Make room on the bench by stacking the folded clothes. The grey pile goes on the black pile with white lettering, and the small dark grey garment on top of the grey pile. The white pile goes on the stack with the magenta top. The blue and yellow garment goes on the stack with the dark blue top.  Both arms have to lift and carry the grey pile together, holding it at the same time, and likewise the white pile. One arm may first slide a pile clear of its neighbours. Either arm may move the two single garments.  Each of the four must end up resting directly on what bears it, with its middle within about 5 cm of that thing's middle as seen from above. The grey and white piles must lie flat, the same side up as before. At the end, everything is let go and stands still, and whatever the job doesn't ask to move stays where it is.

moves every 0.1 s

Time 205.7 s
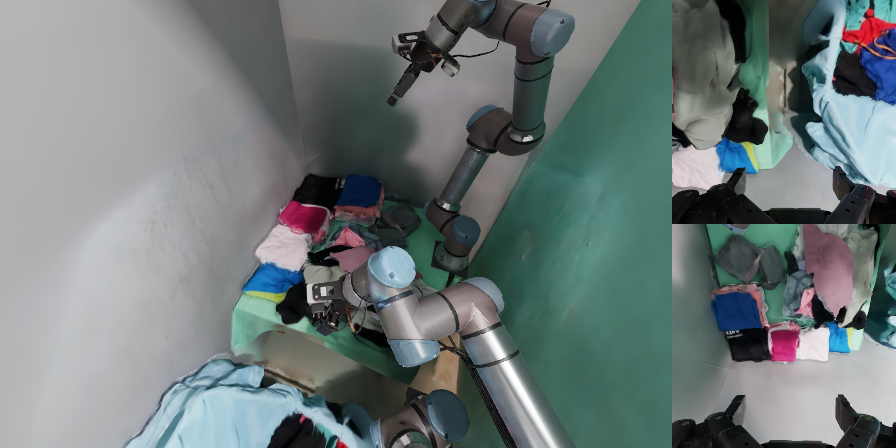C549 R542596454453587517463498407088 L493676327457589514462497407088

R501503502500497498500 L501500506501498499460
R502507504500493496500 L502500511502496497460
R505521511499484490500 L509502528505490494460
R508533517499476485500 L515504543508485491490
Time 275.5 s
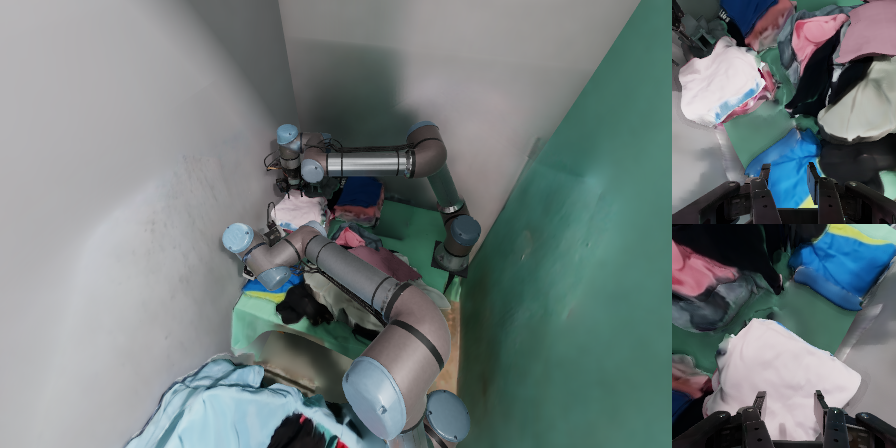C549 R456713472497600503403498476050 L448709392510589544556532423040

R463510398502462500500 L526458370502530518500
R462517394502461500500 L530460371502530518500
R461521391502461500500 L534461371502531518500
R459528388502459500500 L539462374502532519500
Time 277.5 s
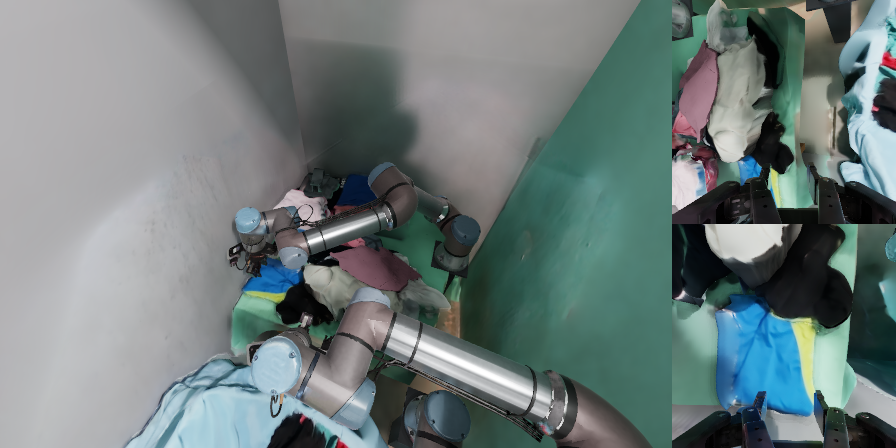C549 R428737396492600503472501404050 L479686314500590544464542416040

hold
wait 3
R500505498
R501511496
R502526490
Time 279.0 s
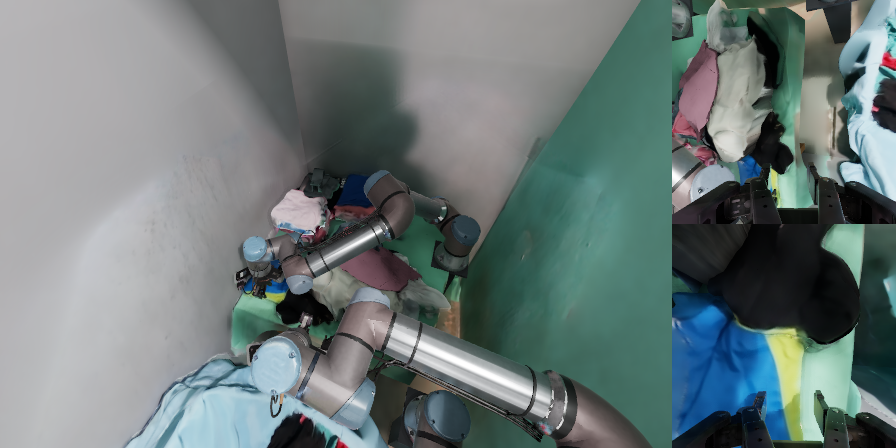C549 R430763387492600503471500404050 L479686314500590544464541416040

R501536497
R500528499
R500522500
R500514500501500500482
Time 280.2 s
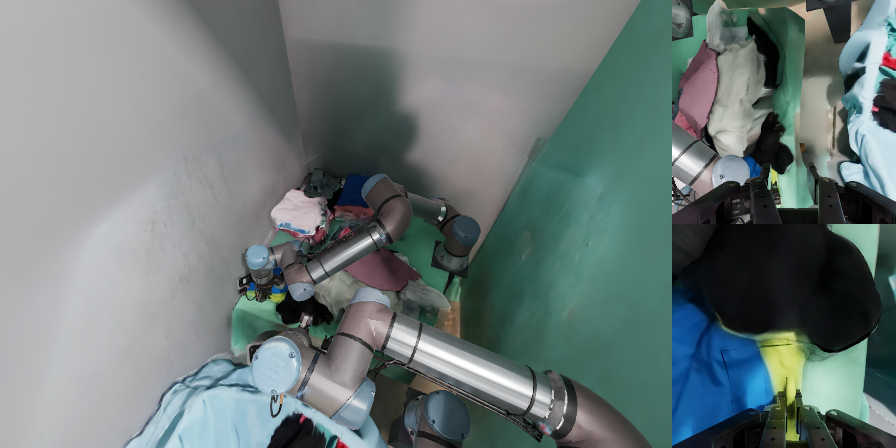C549 R430772386492600503471501404009 L479686314500590544464541416040

R500499501500500500492
R500499500500500500492
hold
R500495501
R500492502
R501483505
R502474507
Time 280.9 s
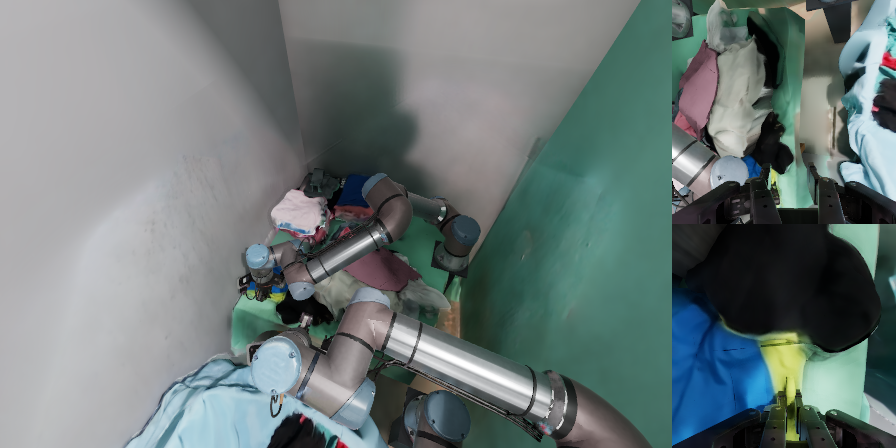C549 R430770387492600503471501404009 L479686314500590544464541416040

R503463509
R505455511
R507445513498501502492
R510436515496502504492
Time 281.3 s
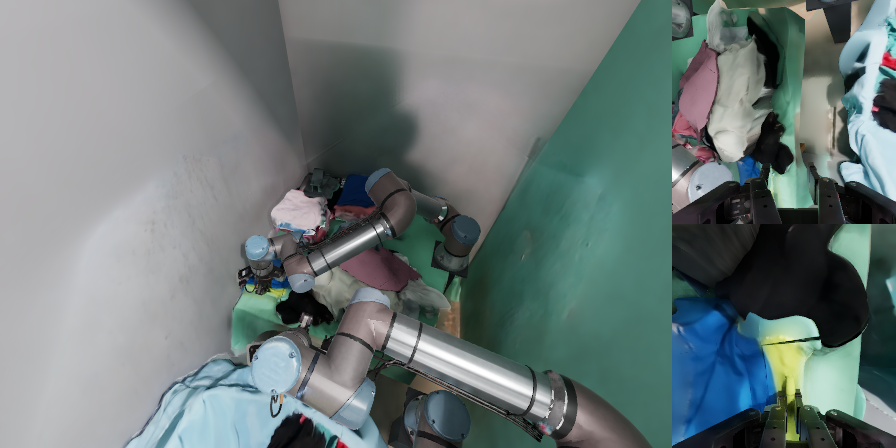C549 R431760389492600503471500404009 L479686314500590544464541416040

R513427516494503506492
R517422517493503507492
R520415515493506508492
R523410513492508508492
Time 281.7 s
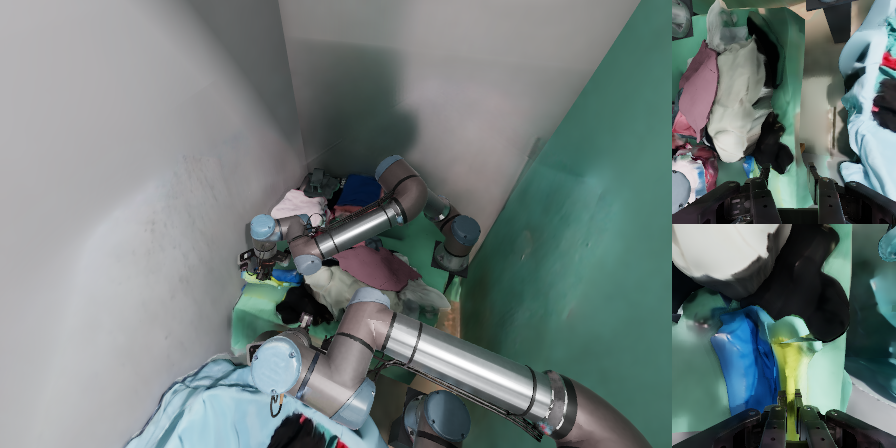C549 R435742393486599498468494405009 L479686314500590544464541416040

R528404508492512508492
R532399505492516507492
R534400501492517507492
R535403499492518506492
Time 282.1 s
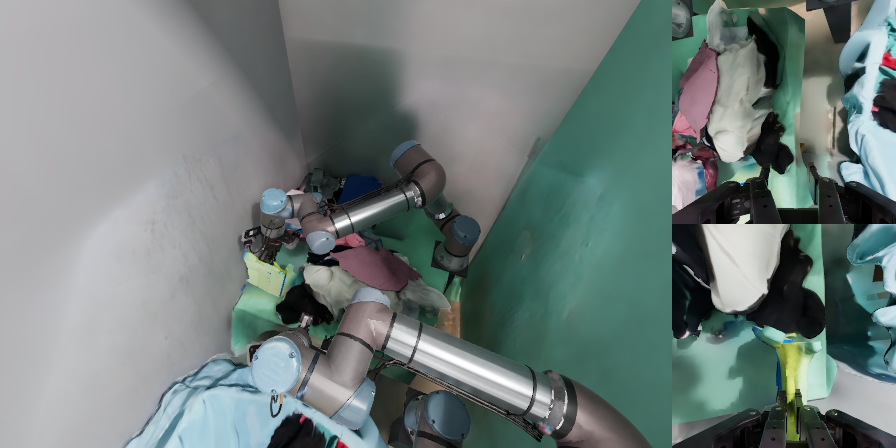C549 R442718395480598494458486410009 L479686314500590544464541416040

R530420497494515505492
R524436498495512504492
R516458498497508502492
R510475499498505501492
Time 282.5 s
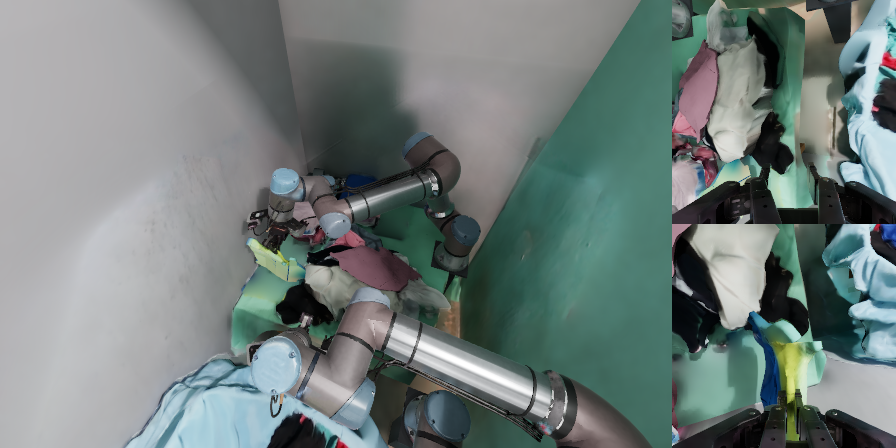C549 R448702395476597492449480416009 L479686314500590544464541416040

R505487499499503501492
R502493499
R501496499
R500498499
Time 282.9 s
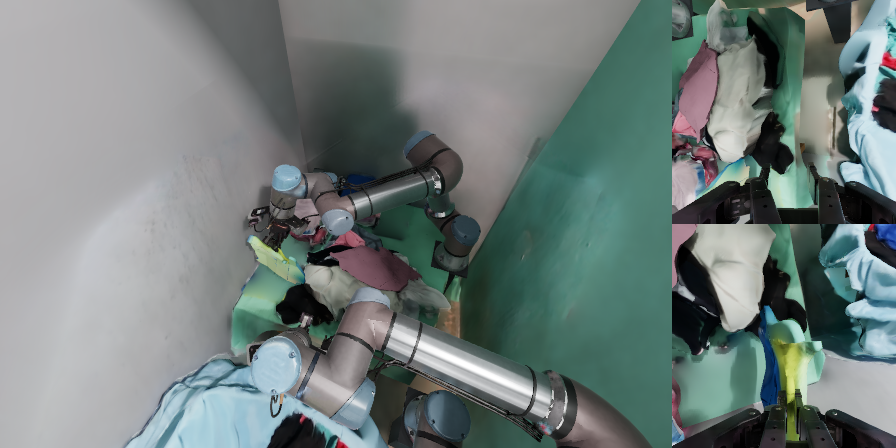C549 R449700395475597492448480417009 L479686314500590544464541416040

hold
hold
hold
hold
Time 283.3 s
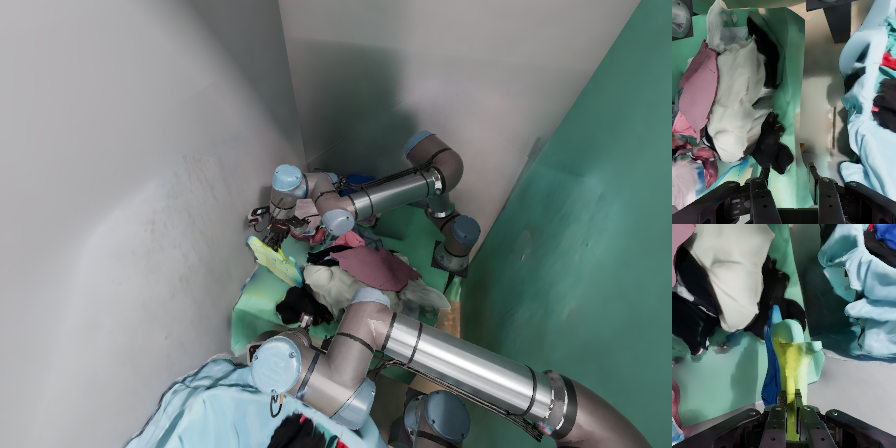C549 R449700394475596492448479417009 L479686314500590544464541416040

hold
hold
hold
hold
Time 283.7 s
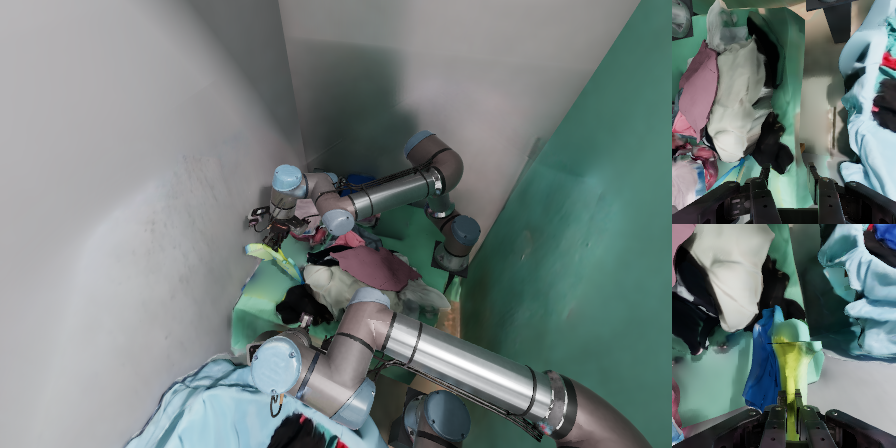C549 R449700394475596492448479417009 L479686314500590544464541416040

hold
hold
hold
hold
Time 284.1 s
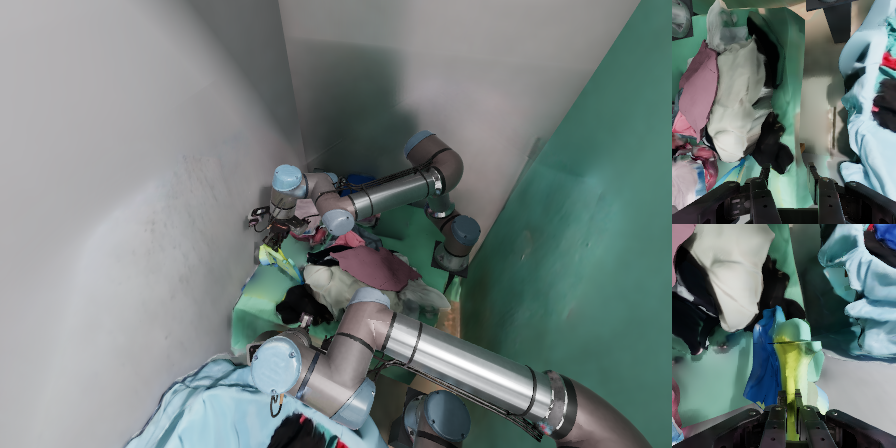C549 R449700394475596492448479417009 L479686314500590544464541416040

hold
hold
hold
hold
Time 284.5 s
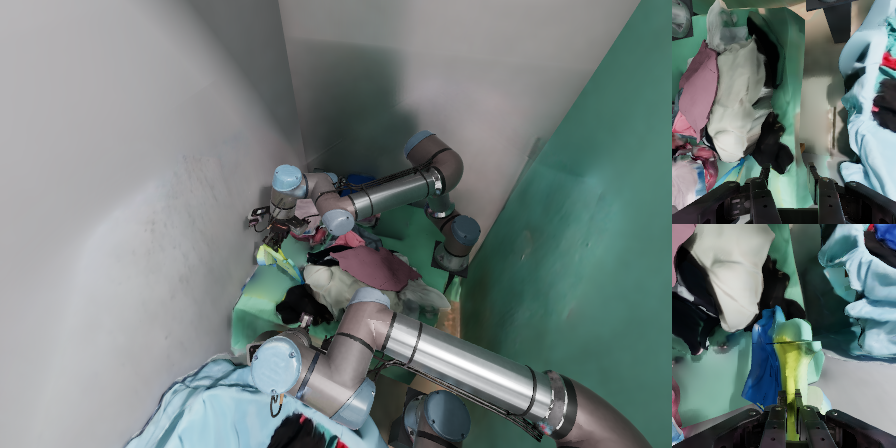C549 R449700394475596492448479417009 L479686314500590544464541416040

hold
hold
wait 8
R506496506500502500492
R511493512500505501492
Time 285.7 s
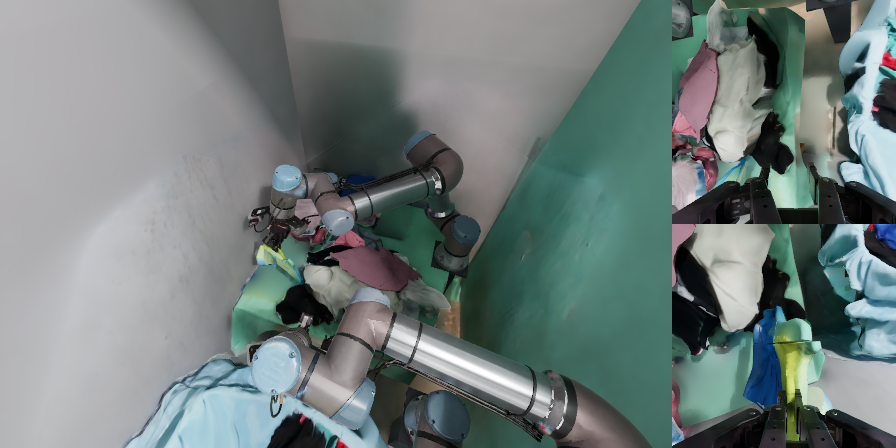C549 R449700395475596492447479418009 L479686314500590544464541416040

R526484530501513502492
R539475546501519503492
R552467563502526504492
R562461575502531504492
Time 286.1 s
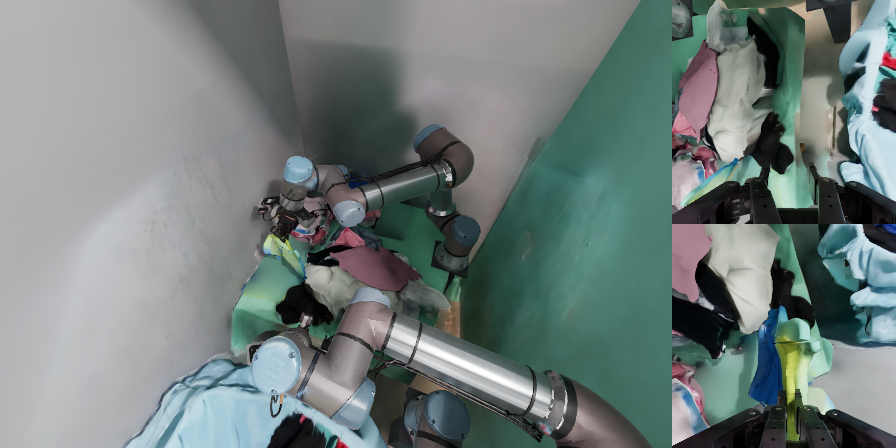C549 R455696402473596495439479424009 L479686314500590544464541416040

R569458583502534505492
R573457587502536505492
R576463589502536504492
R578469591502536503492
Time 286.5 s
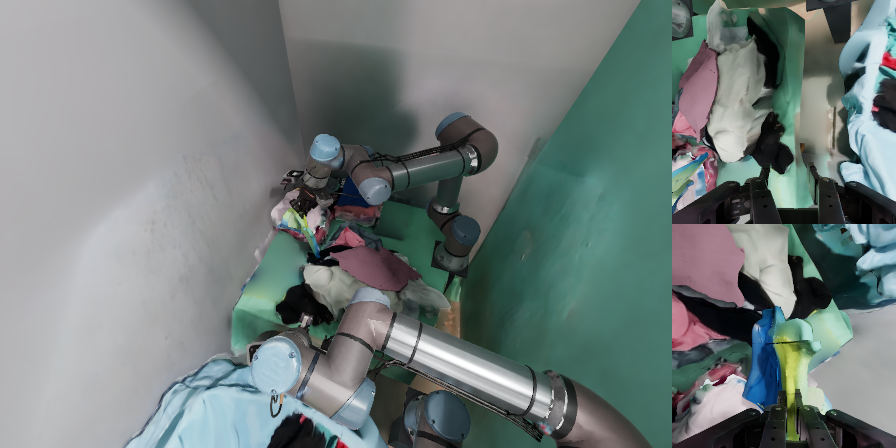C549 R473685424469595507419477446009 L479686314500590544464541416040

R580481591501535501492
R583491592501534499492
R584501592500533498492
R586507592499532497492
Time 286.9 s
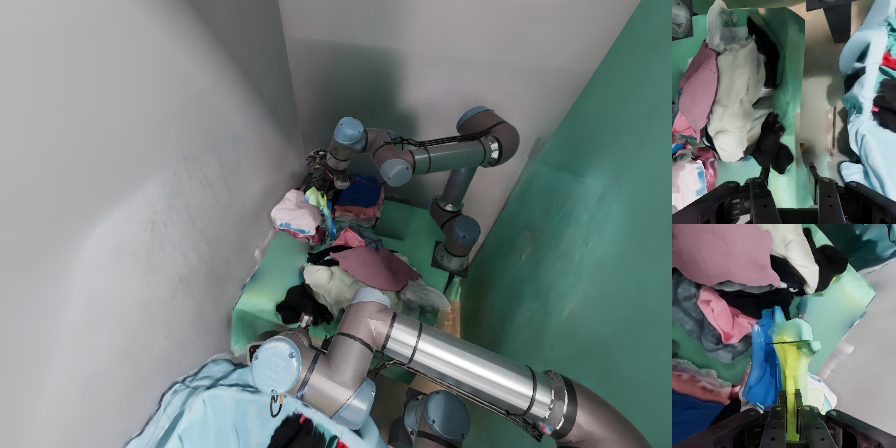C549 R492682447473595516407478472009 L479686314500590544464541416040

R586510591499531497492
R587512591499531497492
R586513590499530496492
R586514589499530496492
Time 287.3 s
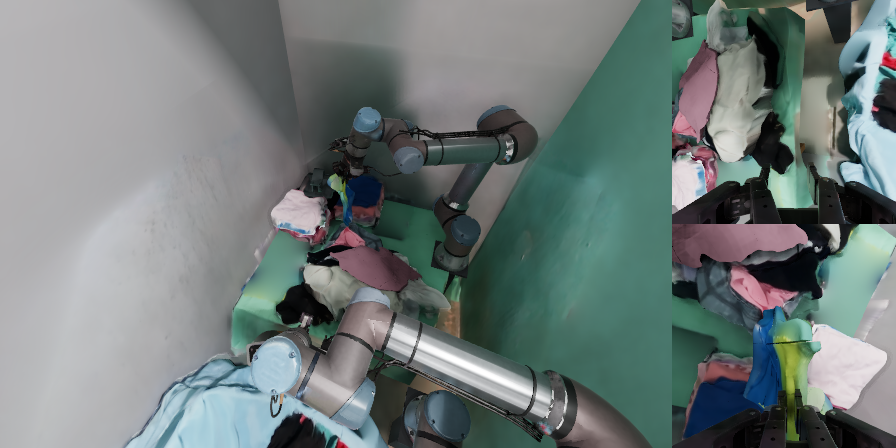C549 R512684469480596521402480497009 L479686314500590544464541416040

R584517585499526494492
R582520581500523493492
R580524574500517492492
R578527569501513491492
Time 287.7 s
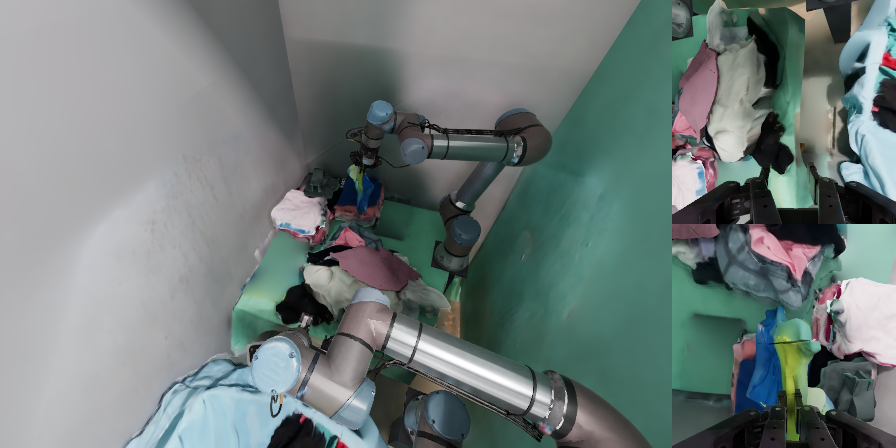C549 R532689489490597524402486516009 L479686314500590544464541416040

R573531564501509490492
R570533561501507490492
R556538553501505493492
R545543546502503496492
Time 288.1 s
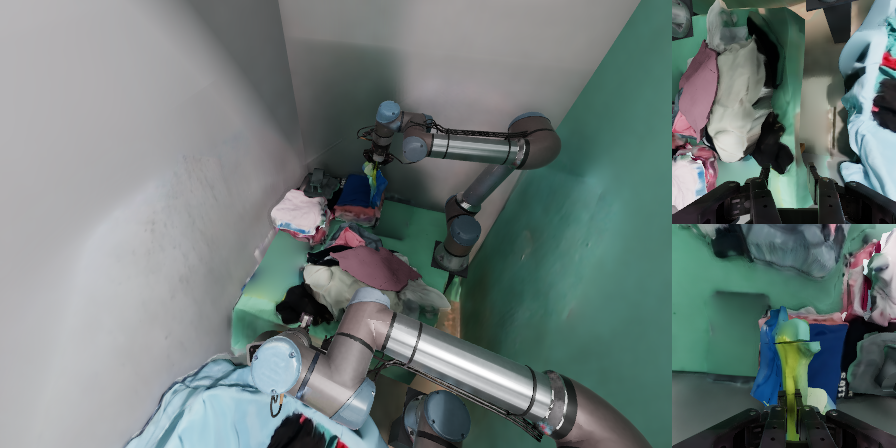C549 R548697503499597525403493523009 L479686314500590544464541416040

R521545537504502504492
R502545531505501512492
R480541527508500522492
R464536526511499530492
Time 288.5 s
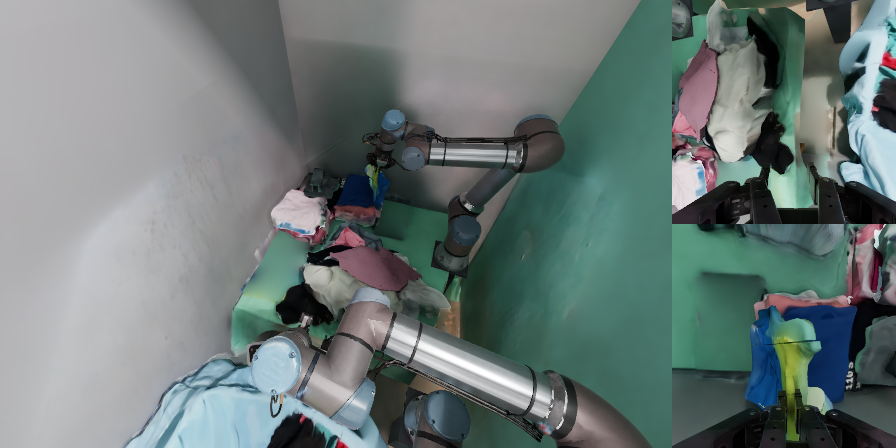C549 R550706511494596528404487524009 L479686314500590544464541416040

R453531525513499535492
R446528524514498537492
R446528523512499532492
R448531522510499525492
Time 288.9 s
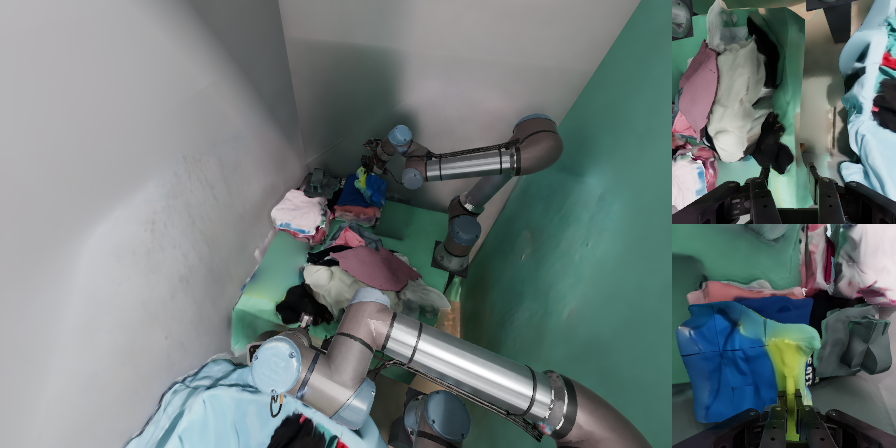C549 R536715518464585538413455519009 L479686314500590544464541416040

R452536520506500515492
R455540519503501506492
R459543517500501498492
R462545516498502492492
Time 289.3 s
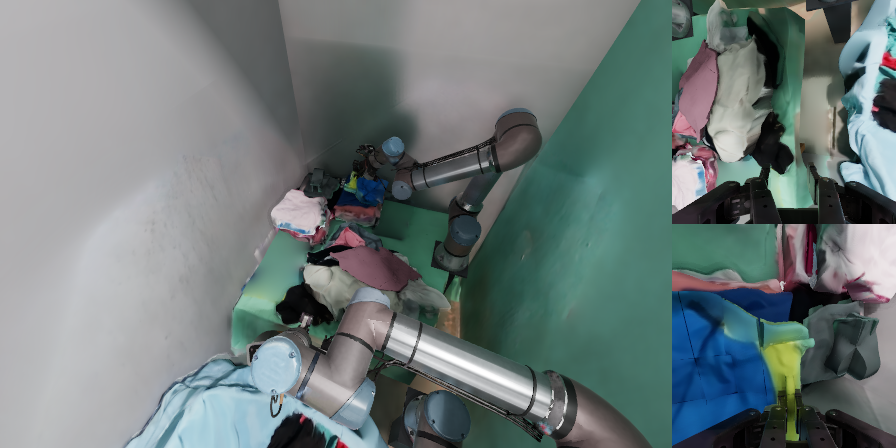C549 R526723522457581541417447518009 L479686314500590544464541416040

R466542514496502487492
R471541512495503484492
R476538510494503482492
R480535508494503481492
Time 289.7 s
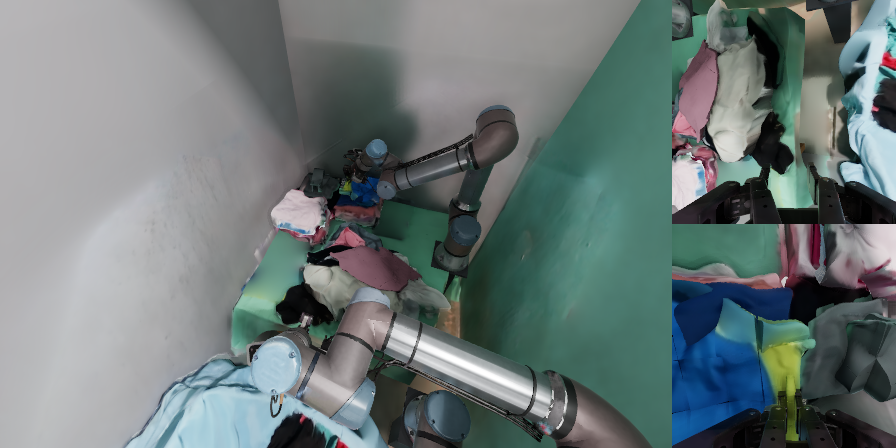C549 R517733525469587539412458521009 L479686314500590544464541416040

R485529506495502483492
R489524504496502486492
R494516502497501491524
R497511501498501494524
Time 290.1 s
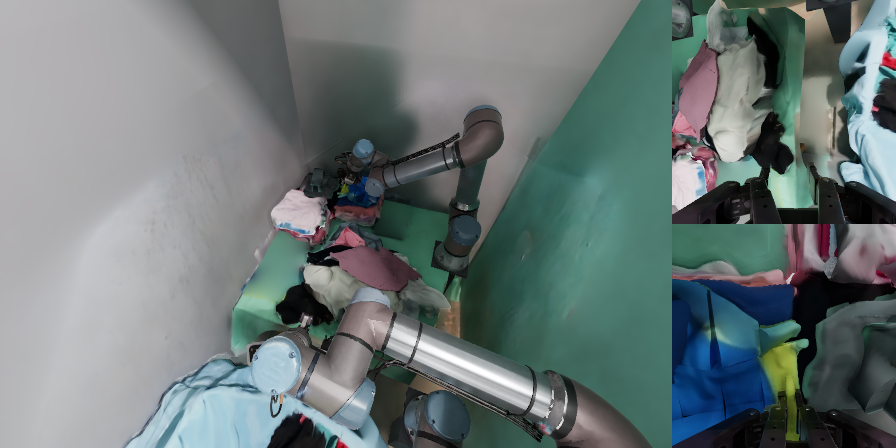C549 R514739527480591536408470524009 L479686314500590544464541416040

R499507500499500497524
R500505499499500498524
R500501500500500499512
hold
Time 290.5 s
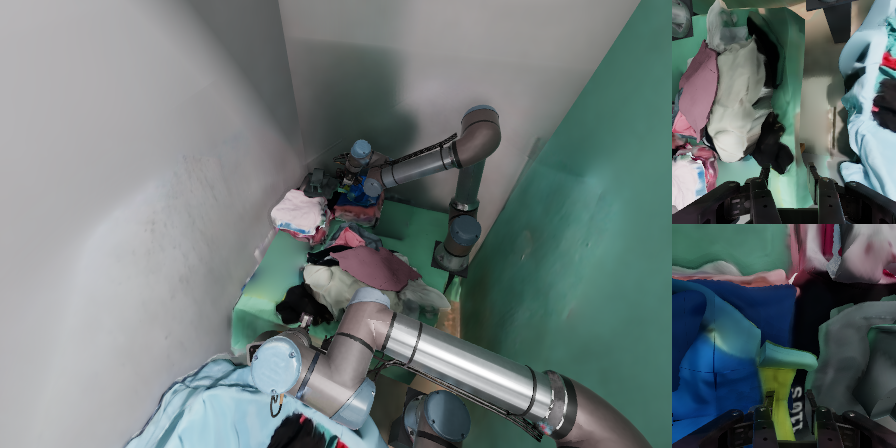C549 R514740527482592536407472525033 L479686314500590544464541416040

hold
hold
hold
hold
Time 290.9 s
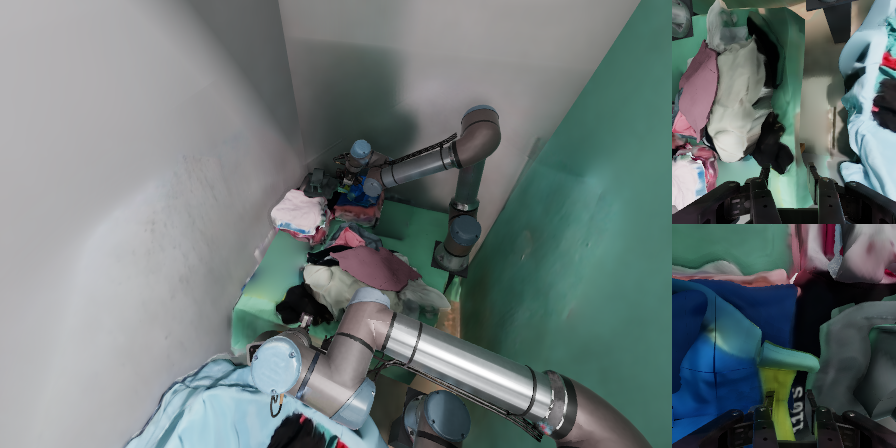C549 R514740527482592536407472525033 L479686314500590544464541416040

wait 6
R500497499
R501494497
R503486494
R504478491
R504465487499500500528
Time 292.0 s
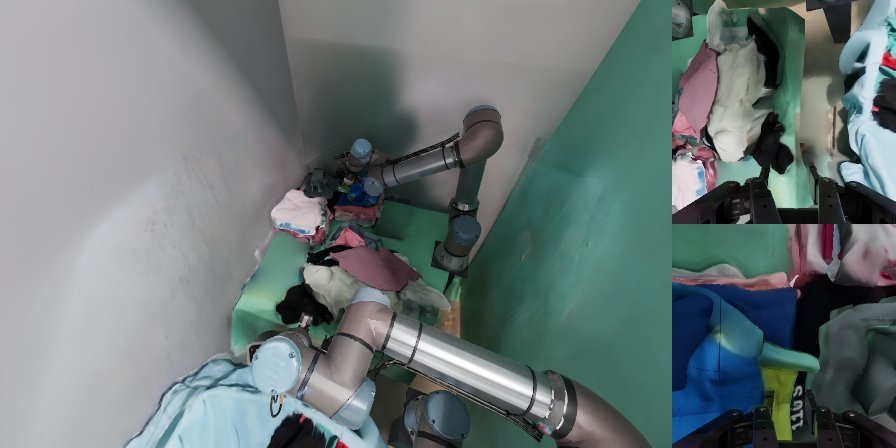C549 R515739526482592536407472525033 L479686314500590544464541416040

R504454484498500500528
R501441482496500500528
R499432479494500500527
R495423478492499500513
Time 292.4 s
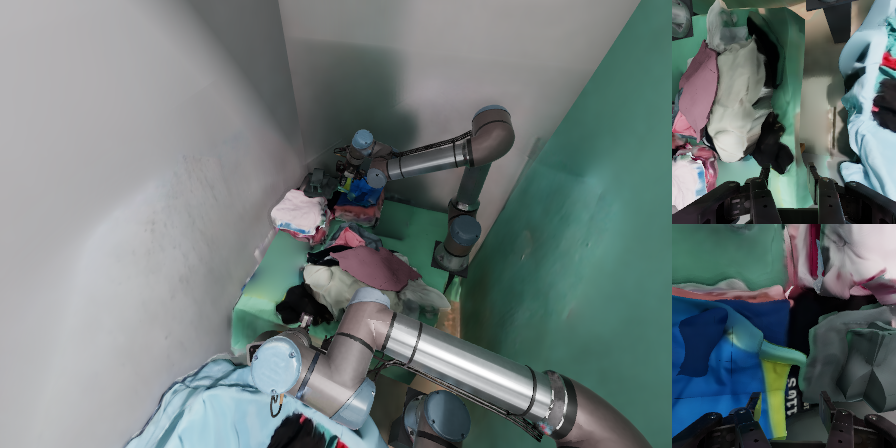C549 R515725521482593533407473525061 L479686314500590544464541416040

R492417477491499500500
R491420478490499499500
R491424480491499499500
R493439484492499499500
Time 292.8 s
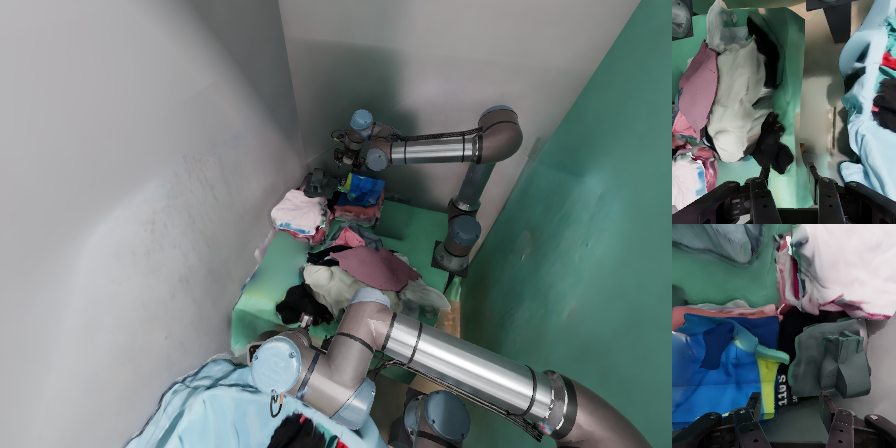C549 R513709517483595526407475526061 L479686314500590544464541416040

R495452487494500500500
R497468492496500500500
R499480495
R500489497
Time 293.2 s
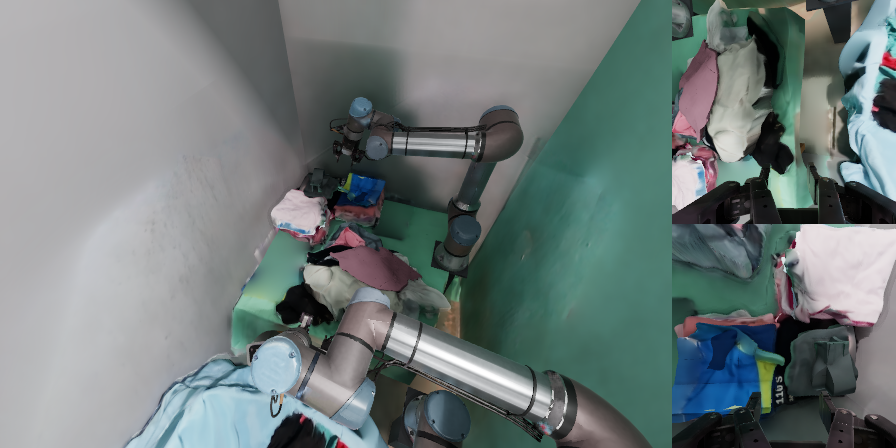C549 R512698514483596522407477527061 L479686314500590544464541416040

R500494499
R500497499
R500498500
hold
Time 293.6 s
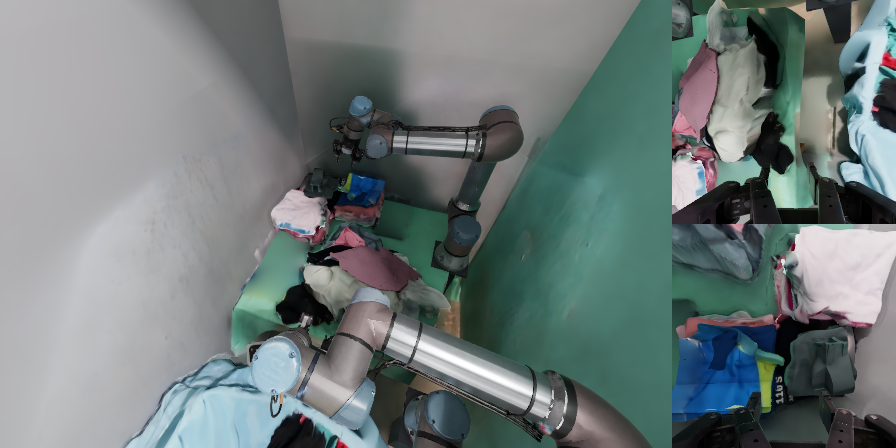C549 R512697514483596521407477527061 L479686314500590544464541416040

hold
hold
hold
hold
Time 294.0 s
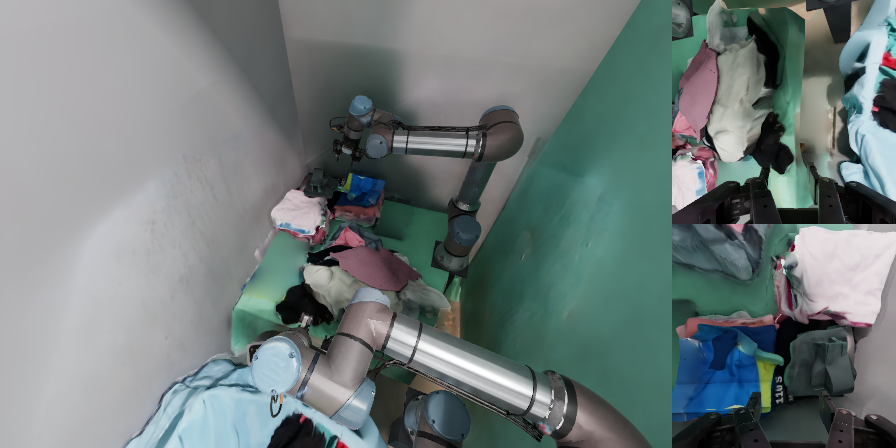C549 R512697514483596521407477527061 L479686314500590544464541416040

hold
hold
hold
hold
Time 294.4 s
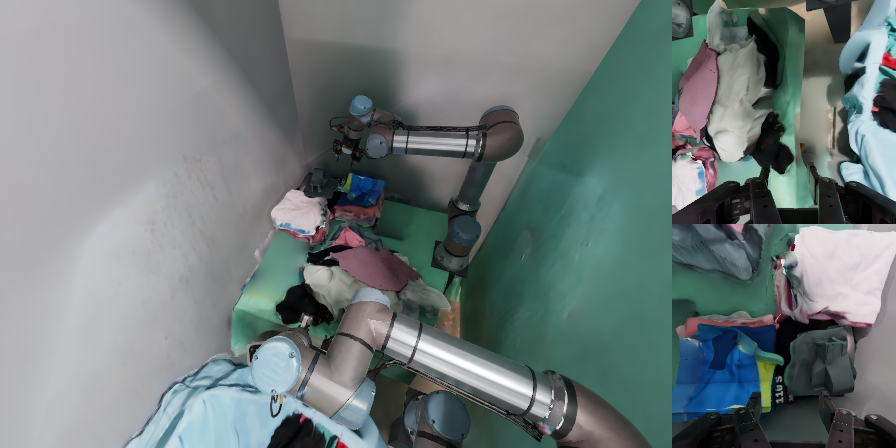C549 R512697514483596521407477528061 L479686314500590544464541416040

hold
hold
hold
hold
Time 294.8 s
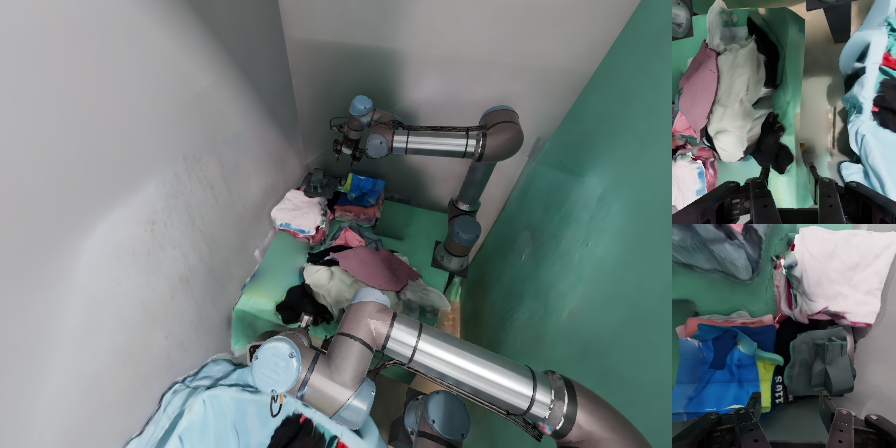C549 R512697514483596521407477528061 L479686314500590544464541416040

done
